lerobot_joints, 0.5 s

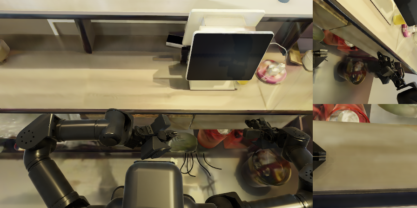R joints 50 -101 -9 -75 -13 -25 6, 488 -550 -72, 72 19 -67, 68 0 73, 0. L joints 86 139 93 -132 113 35 26, 334 -100 112, 28 -77 -57, -94 -34 0, 0. Camera -2 2 958, 51 -3 -86, -1 -100 2
{"right_j1.pos": 49.6, "right_j2.pos": -101.1, "right_j3.pos": -8.6, "right_j4.pos": -75.4, "right_j5.pos": -13.5, "right_j6.pos": -24.7, "right_j7.pos": 6.5, "right_grip.pos": 0, "left_j1.pos": 85.8, "left_j2.pos": 138.9, "left_j3.pos": 93.3, "left_j4.pos": -131.5, "left_j5.pos": 112.6, "left_j6.pos": 35.5, "left_j7.pos": 25.8, "left_grip.pos": 0}

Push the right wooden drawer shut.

{"right_j1.pos": 53.6, "right_j2.pos": -103.7, "right_j3.pos": -10.5, "right_j4.pos": -73.5, "right_j5.pos": -15.6, "right_j6.pos": -25.6, "right_j7.pos": 5.1, "right_grip.pos": 0, "left_j1.pos": 85.8, "left_j2.pos": 138.9, "left_j3.pos": 93.3, "left_j4.pos": -131.5, "left_j5.pos": 112.6, "left_j6.pos": 35.5, "left_j7.pos": 25.8, "left_grip.pos": 0}
